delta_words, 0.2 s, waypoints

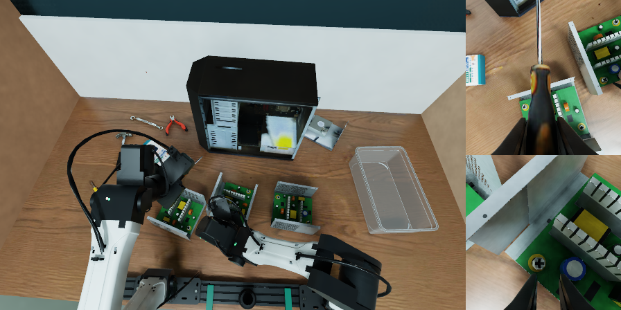R -38 807 225, -19 74 65, 93 -8 36, 16. L -160 603 264, 20 83 52, 78 19 -60, 21. Camera 870, 0 87 50, 100 0 0

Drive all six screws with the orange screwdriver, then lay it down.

R right 15 up 54 near 19 tipnear 9 ccw 20 tipleft 3 close 1 L tipaway 0 close 6
